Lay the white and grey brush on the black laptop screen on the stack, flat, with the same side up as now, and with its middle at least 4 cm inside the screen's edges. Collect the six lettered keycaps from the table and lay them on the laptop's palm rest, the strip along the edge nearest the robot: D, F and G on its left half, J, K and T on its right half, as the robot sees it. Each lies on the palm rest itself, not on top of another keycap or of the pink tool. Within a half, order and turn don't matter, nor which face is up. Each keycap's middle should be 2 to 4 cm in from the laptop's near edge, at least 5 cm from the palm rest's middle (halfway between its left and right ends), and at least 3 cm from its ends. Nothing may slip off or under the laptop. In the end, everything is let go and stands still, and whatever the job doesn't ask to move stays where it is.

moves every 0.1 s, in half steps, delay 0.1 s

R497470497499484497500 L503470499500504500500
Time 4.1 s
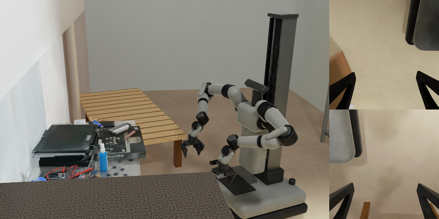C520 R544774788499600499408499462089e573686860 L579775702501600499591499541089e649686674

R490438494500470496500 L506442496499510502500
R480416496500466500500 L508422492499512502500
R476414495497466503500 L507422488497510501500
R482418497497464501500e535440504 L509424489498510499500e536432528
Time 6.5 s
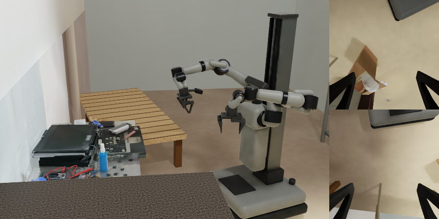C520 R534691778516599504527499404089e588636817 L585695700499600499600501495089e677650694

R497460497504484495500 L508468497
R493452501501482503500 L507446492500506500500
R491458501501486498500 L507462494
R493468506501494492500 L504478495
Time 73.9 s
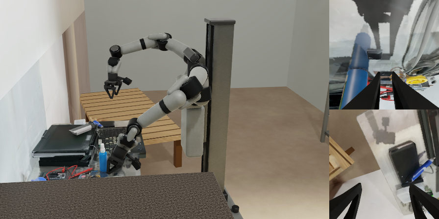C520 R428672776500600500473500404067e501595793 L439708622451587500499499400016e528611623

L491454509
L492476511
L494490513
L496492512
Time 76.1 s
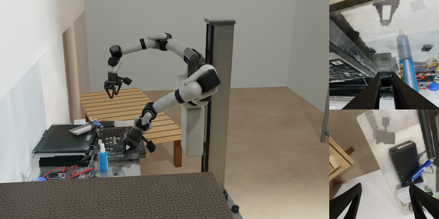C520 R428672776500600500473500404067e501595793 L455697648450586508486502401016e545604625

L521498538498506500500
L515498535498506502500
L514498551496508501500
L519500574498512500500
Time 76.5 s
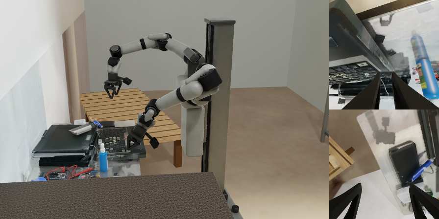C520 R428672776500600500473500404067e501595793 L459697659451586511480501402016e547604626

L509498544498508500500
L507500546500506500500
L505500557498508500500
L508500580500512500500
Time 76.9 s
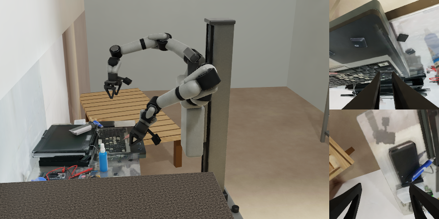C520 R428672776500600500473500404067e501595793 L461696669451586513475500403016e545603626

L504500551500508500500
L499498546498508502500
L499502559498508500500
L501500583500512500500
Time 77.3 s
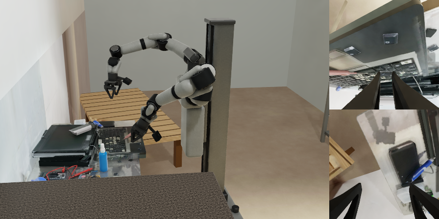C520 R428672776500600500473500404067e501595793 L462696680452586516469500405016e539603627

L504502553500508500500
L503502549500508500500
L501502559500506500500e453488519
L502500579500510500500e437488527
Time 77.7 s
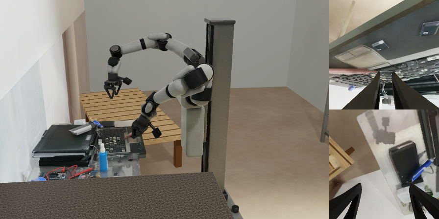C520 R428672776500600500473500404067e501595793 L462697692453586519463501407016e531603628

L505502549498508502500
L503504547498506502500
L501504559498506502500
L505506574500508500500
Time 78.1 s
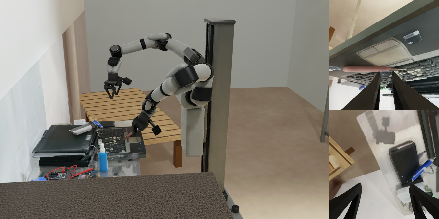C520 R428672776500600500473500404067e501595793 L462697703454586521459500409016e522602632

L508506552
L508510540e464496525
L505510535e463496527
L505514531
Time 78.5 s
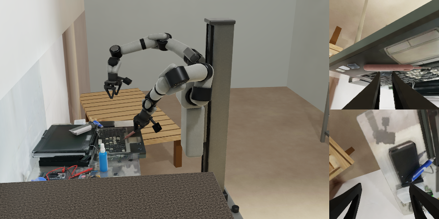C520 R428672776500600500473500404067e501595793 L463698714455586523457502410016e514603636

L503514521
L502512516
L502512510
L499512506
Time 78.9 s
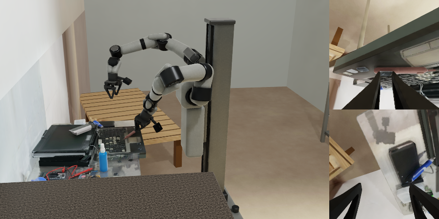C520 R428672776500600500473500404067e501595793 L464700719455586523456501410016e508604639

L499512504
L500512502e488494514
L502514502e487494516
L502514500
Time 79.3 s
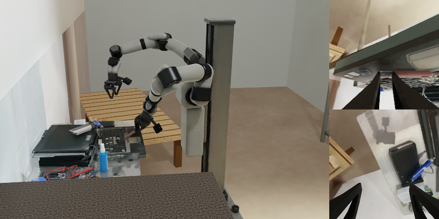C520 R428672776500600500473500404067e501595793 L464702720455586523457501410016e506605640

L500506502
L501506496
L503504496
L501504496
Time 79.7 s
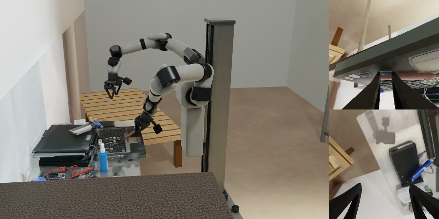C520 R428672776500600500473500404067e501595793 L464703721455586523456501410016e505605641

L501502496
L501502496
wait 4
L496498499
L494498499
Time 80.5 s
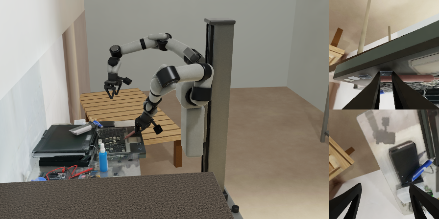C520 R428672776500600500473500404067e501595793 L464704720455586522457501410016e505605641

L494498499500502500514
L498496502500502500508
L500496502
L501496504
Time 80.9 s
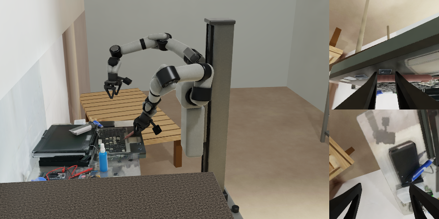C520 R428672776500600500473500404067e501595793 L463704720454586522457500410025e505605641

L501496504
L501496504
L504496503
L501484494
L498472486500500500500
L492466458497484495500
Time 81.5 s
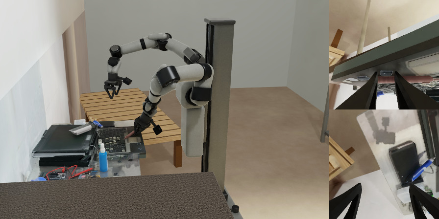C520 R428672776500600500473500404067e501595793 L464704719456587522456500410025e506604641

L488470435496472489500
L490480450495478493500
L490486450495476491500e529480496
L491488440496468487500e531480495
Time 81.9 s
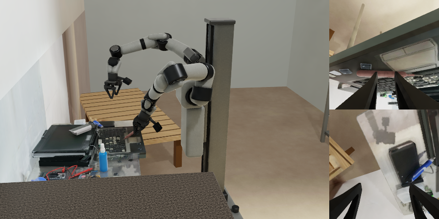C520 R428672776500600500473500404067e501595793 L463700710459590515468501405025e513601638

L487488427494464485506
L491492426495462483506
L494492432497462483500
L493488438498462486500
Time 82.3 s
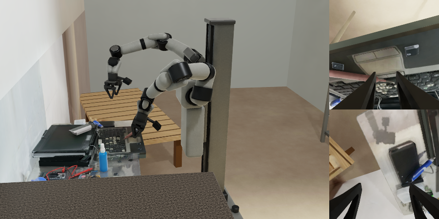C520 R428672776500600500473500404067e501595793 L463700698469595503491501400029e518599637

L493490440500462484500
L493492440500462484500
L495492441502462484500
L501494443505462483500
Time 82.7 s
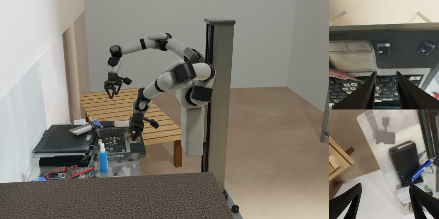C520 R428672776500600500473500404067e501595793 L462699686480598497516500401029e522599634

L498494445505462483500
L498496445505462483500
L500496447507464483500
L500496445509462483500
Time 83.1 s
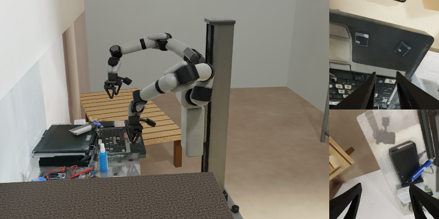C520 R428672776500600500473500404067e501595793 L462699676493600497540500409029e525600632

L500496445510462485500
L500496445510462485500
L500498445511462483500
L498496447512462486500
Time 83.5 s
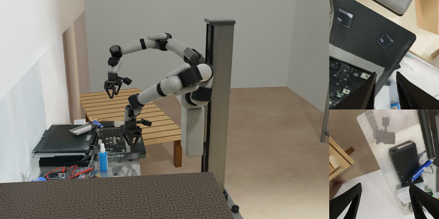C520 R428672776500600500473500404067e501595793 L461699666504600504562500422029e528602629

L498498447514464488500
L500498445514464488500
L497498441514462488500
L495498443514462488500
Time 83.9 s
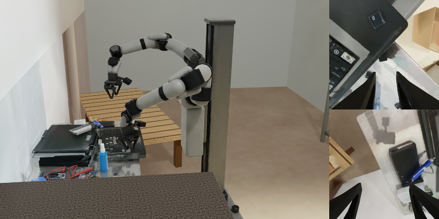C520 R428672776500600500473500404067e501595793 L461699656510598515580501440029e530604627

L493500440516462488500
L491502442518464491500
L485504437517464493500
L481506436517464493500
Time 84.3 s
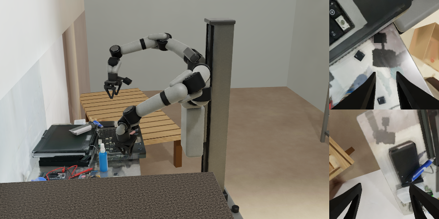C520 R428672776500600500473500404067e501595793 L458699644511595529592501462029e530608625

L473510437517464493500
L471514441517468495500
L478514458513478496500
L481520477507490497500
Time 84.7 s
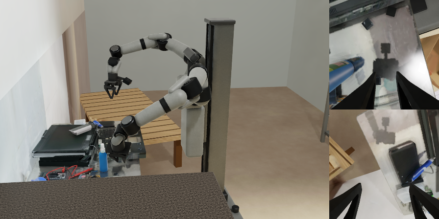C520 R428672776500600500473500404067e501595793 L452701631505591541599501485029e527613622

L480520487
L478518486
L486514488
L491514493
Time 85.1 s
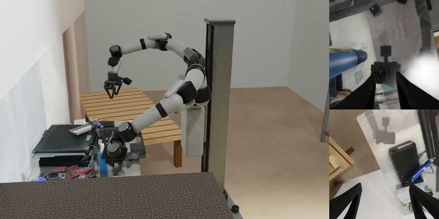C520 R428672776500600500473500404067e501595793 L448705627504590543599501488029e522617622

L494514497
L498512498
L498510498
L496508497
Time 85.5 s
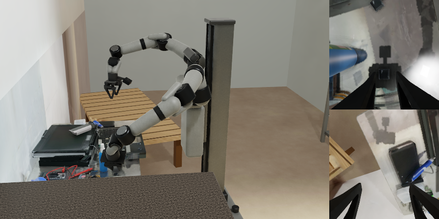C520 R428672776500600500473500404067e501595793 L447708627505590543599500488029e520619622

L494508497
L494508497
L494506497
hold
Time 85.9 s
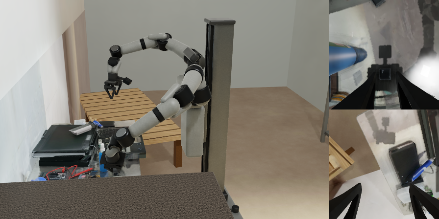C520 R428672776500600500473500404067e501595793 L447710626505590543599500488029e519620622

Le505504495
L498496500e505502495
L504498499
L507500491
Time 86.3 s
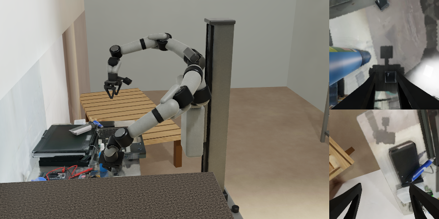C520 R428672776500600500473500404067e501595793 L445710628505590544599502486029e518621621

L501496494
L500496498
L500496500
L498496502
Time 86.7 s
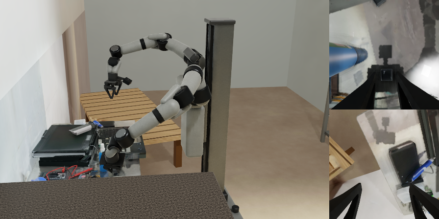C520 R428672776500600500473500404067e501595793 L446710626505590543599501487029e519621621

L498496502
hold
hold
hold
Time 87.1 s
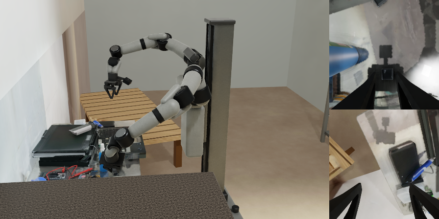C520 R428672776500600500473500404067e501595793 L446710626505590543599501487029e519621621

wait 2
L502502500
L504508501
L504510503
L502508502
L500506502
L500506500
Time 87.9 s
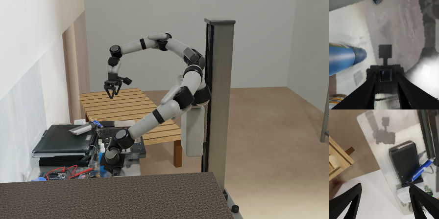C520 R428672776500600500473500404067e501595793 L447712626505590543599500487029e519622621

L500504500502500500492
L500504498500500500492
L498502500500498500486
L498502500500498502491
